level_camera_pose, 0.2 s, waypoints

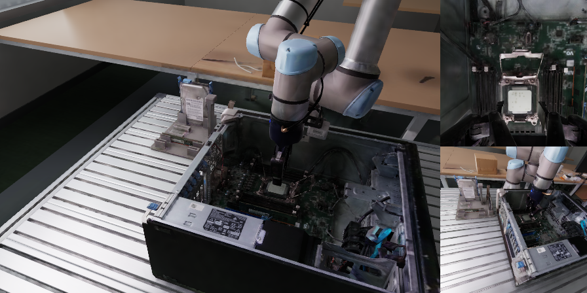R 149 528 613, 0 100 0, -36 0 -93, 52. Camera 604, 0 59 81, 100 -1 0
R537632403500600500464500407052

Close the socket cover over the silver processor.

R537632403500600500464500407050
